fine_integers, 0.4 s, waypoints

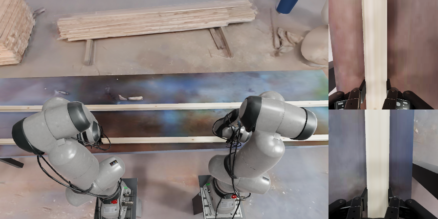R 305 -424 14, 0 0 -100, -100 3 0, 39. L 326 425 19, 0 0 -100, 100 -3 0, 38. Camera -175 22 1178, 53 -2 -85, -4 -100 0
30463,-42402,1423,21902,-22465,23,3881,32581,42529,1884,22542,21856,73,3844

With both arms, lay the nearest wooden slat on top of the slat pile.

30460,-42338,4909,21902,-22465,25,0,32583,42481,5326,22579,21871,-23,0
